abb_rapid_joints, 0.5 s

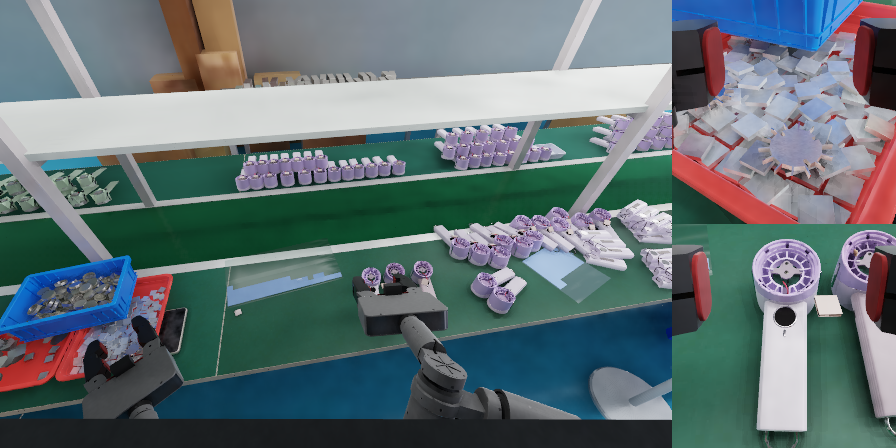R joints 115 -94 18 86 -27 -77 -109, 656 -120 127, 79 7 -60, 8 -100 -1, 106. L joints -64 -85 128 -80 93 80 -121, 515 612 72, 70 67 -26, 68 -73 -6, 88. Torso joints 592. Base. Camera 132 1 847, 74 0 -68, 0 -100 0
T_ROB_R: MoveAbsJ [114.6,-93.6,18.2,86.0,-26.9,-76.7,-108.9], vmax, fine, tool0;
T_ROB_R: g_MoveTo 105.9;
T_ROB_L: MoveAbsJ [-63.6,-84.8,127.5,-79.9,92.6,80.5,-121.3], vmax, fine, tool0;
T_ROB_L: g_MoveTo 88.4;
Set_torso [591.9];
Set_base [0.0,0.0,0.0];

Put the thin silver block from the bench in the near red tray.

T_ROB_R: g_MoveTo 106.0;
T_ROB_L: MoveAbsJ [-57.8,-77.7,133.7,-95.1,98.2,78.0,-114.1], vmax, fine, tool0;
T_ROB_L: g_MoveTo 106.0;
